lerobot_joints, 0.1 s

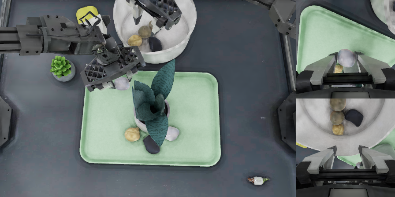R joints -36 35 -26 16 78 97, 247 -1 111, -22 19 -96, -68 -73 1, 50. L joints 18 12 16 -8 53 -91, 98 62 81, -8 -18 -98, 40 -90 14, 38. Camera -152 1 791, 28 -1 -96, -1 -100 1
{"right_j1.pos": -36.0, "right_j2.pos": 35.0, "right_j3.pos": -26.1, "right_j4.pos": 16.3, "right_j5.pos": 78.2, "right_j6.pos": 96.9, "right_grip.pos": 81, "left_j1.pos": 18.3, "left_j2.pos": 11.7, "left_j3.pos": 16.5, "left_j4.pos": -7.6, "left_j5.pos": 53.4, "left_j6.pos": -90.8, "left_grip.pos": 61}

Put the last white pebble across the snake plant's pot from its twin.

{"right_j1.pos": -36.8, "right_j2.pos": 36.8, "right_j3.pos": -29.3, "right_j4.pos": 18.2, "right_j5.pos": 77.7, "right_j6.pos": 98.8, "right_grip.pos": 83, "left_j1.pos": 17.7, "left_j2.pos": 12.7, "left_j3.pos": 17.0, "left_j4.pos": -7.7, "left_j5.pos": 51.6, "left_j6.pos": -94.1, "left_grip.pos": 32}
